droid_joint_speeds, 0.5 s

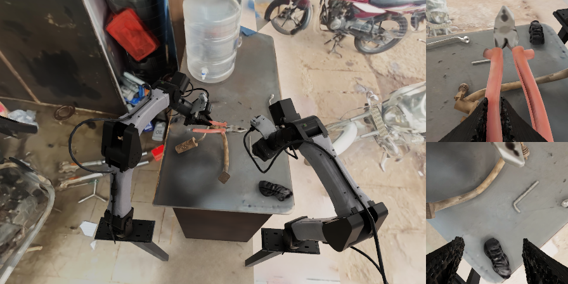R joints 24 77 82 -72 -7 -21, 262 -171 226, 30 27 -92, 71 -70 3, 64. L joints -20 121 110 -59 53 70, 390 21 181, -10 -81 -58, -99 16 -6, 15. Camera -162 -9 922, 53 1 -85, 6 -100 2

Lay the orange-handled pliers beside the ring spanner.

[-0.15, 0.44, 0.40, -0.11, -0.38, -0.69, 0.31, 0.00, 0.00, 0.00, 0.00, 0.00, 0.00, 1.00]
